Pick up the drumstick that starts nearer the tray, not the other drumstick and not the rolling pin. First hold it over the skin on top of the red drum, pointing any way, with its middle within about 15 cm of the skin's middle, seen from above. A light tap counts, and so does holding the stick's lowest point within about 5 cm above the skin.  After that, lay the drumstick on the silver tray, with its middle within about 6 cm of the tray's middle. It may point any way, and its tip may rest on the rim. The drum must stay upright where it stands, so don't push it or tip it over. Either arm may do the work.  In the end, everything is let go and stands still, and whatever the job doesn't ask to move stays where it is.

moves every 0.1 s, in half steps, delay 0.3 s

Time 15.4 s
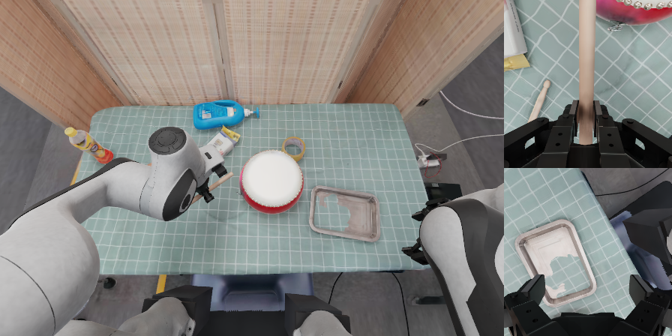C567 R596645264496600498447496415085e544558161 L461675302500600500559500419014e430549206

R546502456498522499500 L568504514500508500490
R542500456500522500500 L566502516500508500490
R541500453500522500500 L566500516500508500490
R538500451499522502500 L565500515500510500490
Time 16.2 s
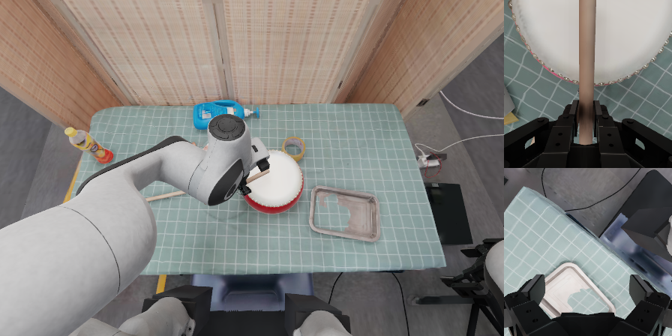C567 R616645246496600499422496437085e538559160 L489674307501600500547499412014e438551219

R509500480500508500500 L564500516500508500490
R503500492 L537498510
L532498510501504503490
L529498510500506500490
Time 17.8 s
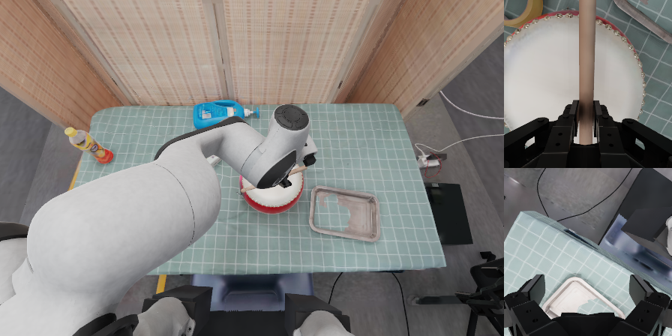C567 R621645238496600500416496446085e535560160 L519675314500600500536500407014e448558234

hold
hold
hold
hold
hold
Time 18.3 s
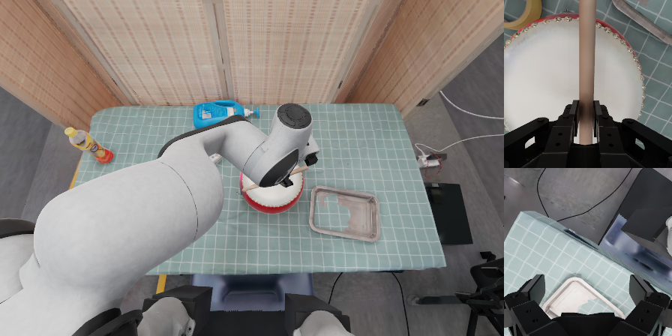C567 R621645238496600500416496446085e535560160 L519675314500600499535499406014e449558235

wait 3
L512500501e505502503
L545498501e518510512
L590496503499498497490e538524526
L628498500e560538536
L648502491497498498490e577550535
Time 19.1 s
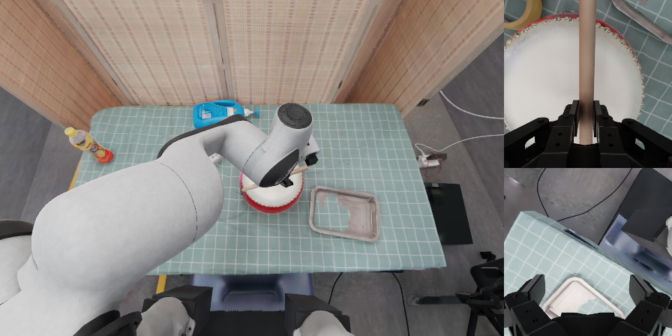C567 R621645238496600500416496446085e535560160 L520675314500600500535500406014e450559236

L662504479e589560529
L666508465e597566517
L658512452499498504490e596570504
L642514444e589570493
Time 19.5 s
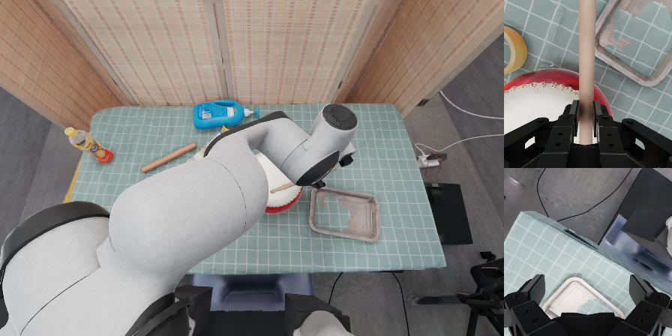C567 R621645238496600500416496446085e535560160 L547675312502600499536498407014e461566240

L620512444501500503490e576562488
L587510453e555548486
L548506472502500501490e531530490
L517502492e512512496
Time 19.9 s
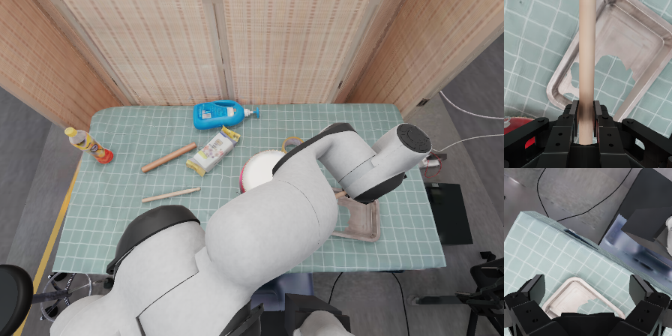C567 R621645238496600500416496446085e535560160 L578677300500600499536499407014e479579241

hold
L498500503
hold
hold
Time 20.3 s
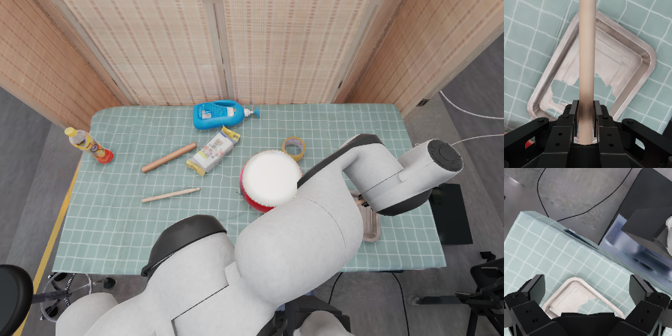C567 R621645238496600500416496446085e535560160 L587678295500600500535500406014e486584238

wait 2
L502524501
L503546499
L506566499
L504564498
L504558498
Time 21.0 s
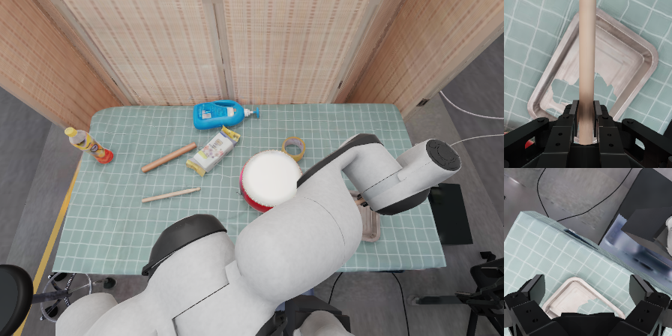C567 R621645238496600500416496446085e535560160 L587681295499600500535500406014e486585239

L504558498
L503562499
L503560499
L502534501
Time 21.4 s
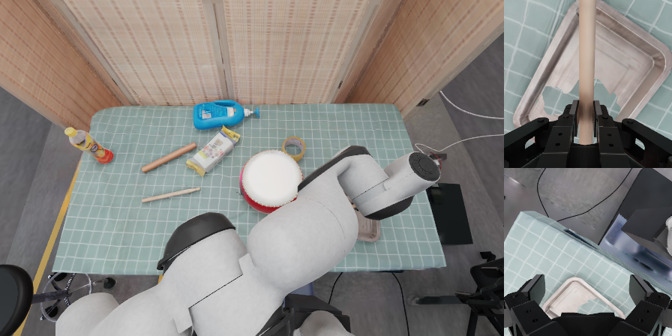C567 R621645238496600500416496446085e535560160 L588694294500600500535500406014e489590240

L502528501
L501526503
L502536501
L503528502
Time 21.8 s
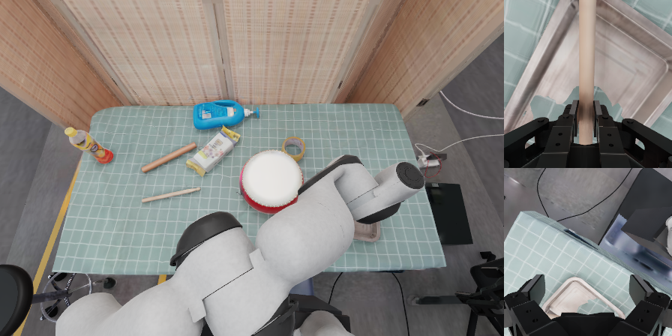C567 R621645238496600500416496446085e535560160 L588704294500600500535500406014e491595242

L503516502
L501512503
L501518503
L503518502
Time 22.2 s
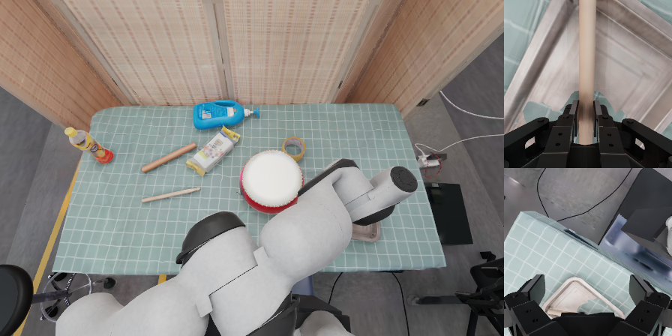C567 R621645238496600500416496446085e535560160 L588710294500600500535500406014e492598242

L503514502
L502512501
L501510503
L501506503
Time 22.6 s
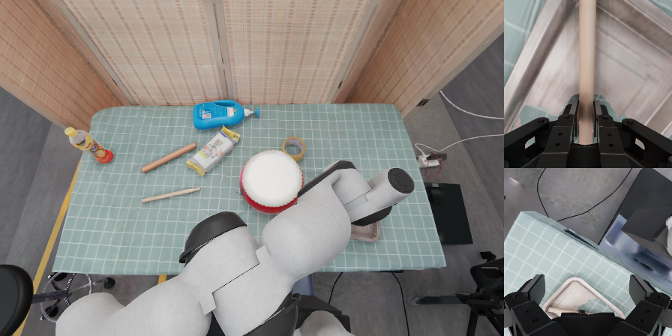C567 R621645238496600500416496446085e535560160 L588713294500600500535500406014e493599243

hold
hold
hold
hold
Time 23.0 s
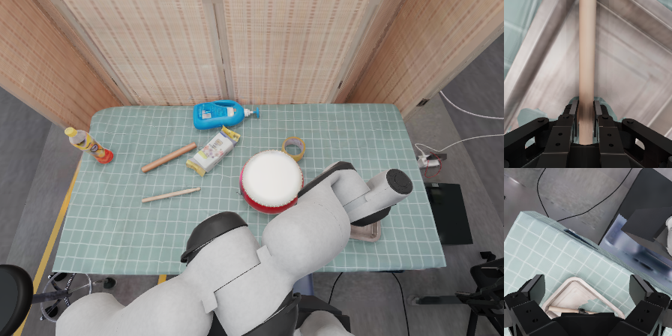C567 R621645238496600500416496446085e535560160 L588715294500600500535500406014e493600243

L502502501500500500520
L502500501500500500520
L500490500500500500530
L500476500500500500522
L498442499500500500528
L495418497499500502519
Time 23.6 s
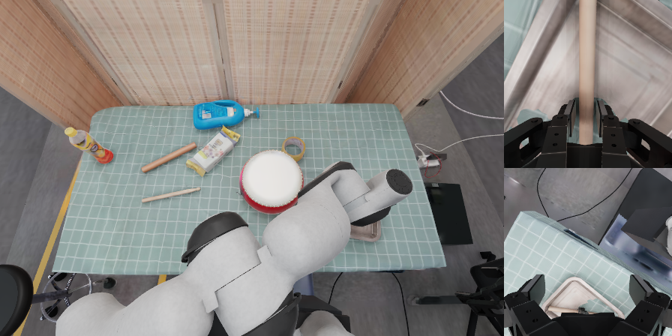C567 R621645238496600500416496446085e535560160 L588715294500600500535500406028e493600243

L495404497499500502531
L496406495499500502523
L499420494497500501525
L497424493497500501518
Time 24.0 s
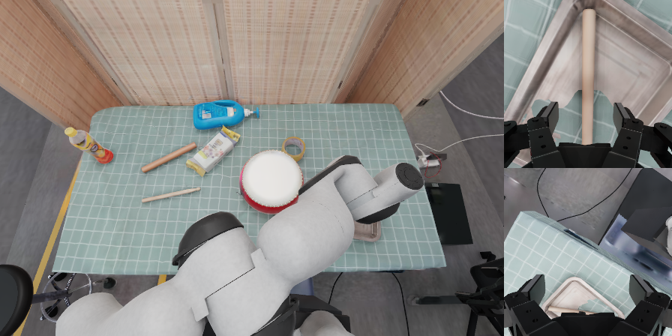C567 R621645238496600500416496446085e535560160 L588703295500600501535501406059e491595242

L498442496497500501509
L497458498
L497484498
L499494497
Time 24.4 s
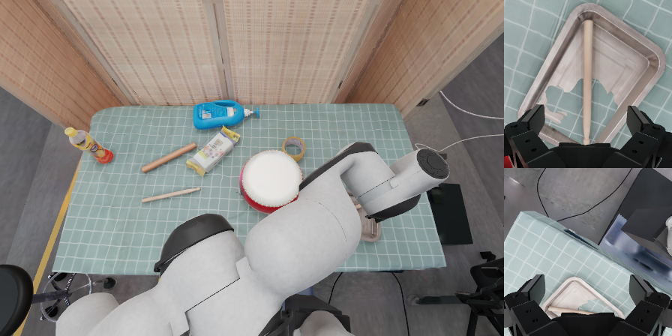C567 R621645238496600500416496446085e535560160 L588686294500600500535500407085e488588240

L498498496
L498498496
L498498496
L498498496
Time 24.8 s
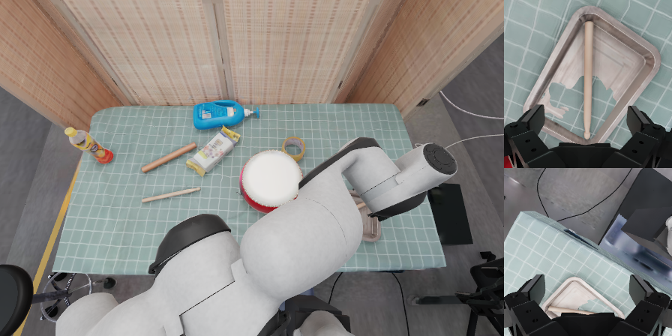C567 R621645238496600500416496446085e535560160 L588683295500600500535500407085e487586239

hold
hold
hold
hold
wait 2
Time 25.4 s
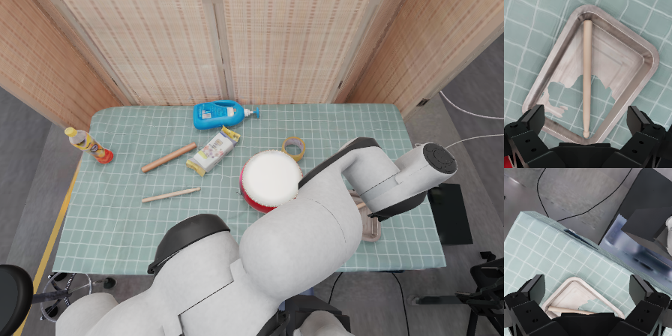C567 R621645238496600500416496446085e535560160 L588682294500600499535500406085e487586239

hold
hold
hold
hold
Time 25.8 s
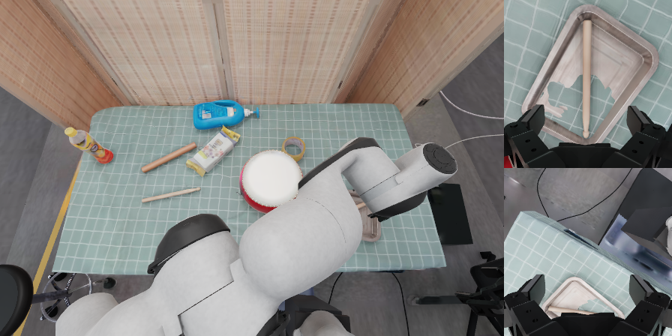C567 R621645238496600500416496446085e535560160 L588682294500600499535500406085e487586239

hold
hold
hold
hold
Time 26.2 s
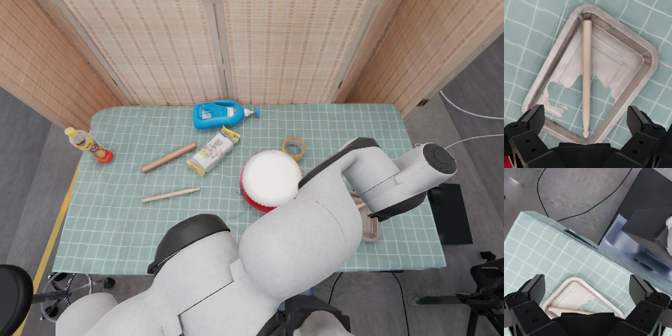C567 R621645238496600500416496446085e535560160 L588682294500600499535500406085e487586239

hold
hold
hold
hold
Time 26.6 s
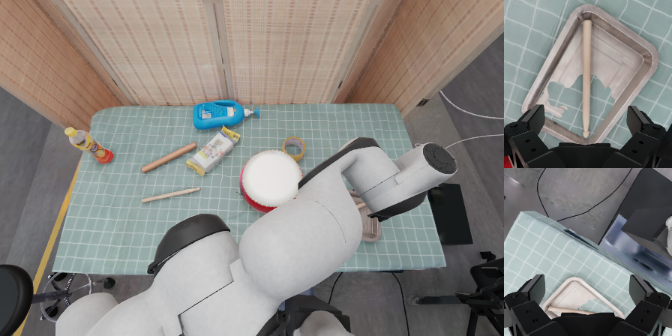C567 R621645238496600500416496446085e535560160 L588682294500600499535500406085e487586239

done
